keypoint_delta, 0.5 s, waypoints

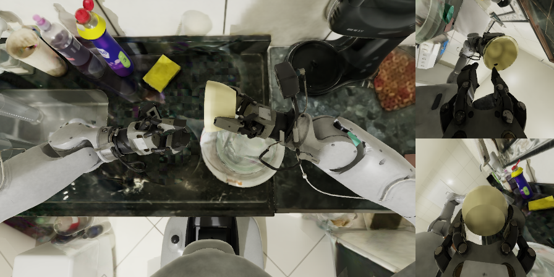R 10 414 134, -95 -17 26, 9 65 76, 89. L -65 453 94, 99 -9 14, -16 -77 62, 26. Camera 857, -3 99 17, 100 3 0

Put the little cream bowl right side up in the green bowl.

R493502503512510530497456469 L504506503496484504502490497
